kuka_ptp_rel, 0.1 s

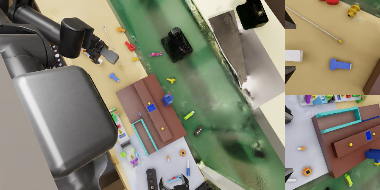R joints 65 -53 -28 -123 -8 9 50, 198 -332 152, 20 55 -81, 94 -34 0, 83. L joints 39 68 -10 -149 -9 81 -39, 176 350 133, 6 6 -100, -89 -46 -8, 66. Camera 192 -67 973, 8 16 -98, 88 -48 0

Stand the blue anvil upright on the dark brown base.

R: PTP_REL {A1 0.00, A2 0.00, A3 -0.04, A4 -0.17, A5 0.00, A6 0.20, A7 0.00}
R: GRIP(82.3)
L: PTP_REL {A1 -6.08, A2 -0.76, A3 -7.13, A4 0.22, A5 -0.87, A6 2.89, A7 0.19}
L: GRIP(64.2)
